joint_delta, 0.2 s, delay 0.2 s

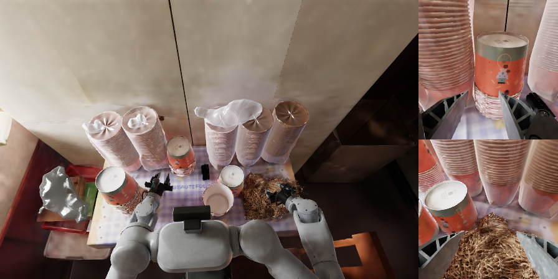R joints 6 46 -31 -126 54 18 26, 271 -378 211, 71 27 -65, 34 -94 -2, 69. L joints 129 -63 -89 -135 -23 23 8, 377 173 203, 91 -21 -35, -21 -98 2, 41. Camera -92 -45 1283, 53 -2 -85, -6 -100 -1

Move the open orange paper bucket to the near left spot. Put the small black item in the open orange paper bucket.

R672245450418834758088499 L283455601526417752514495
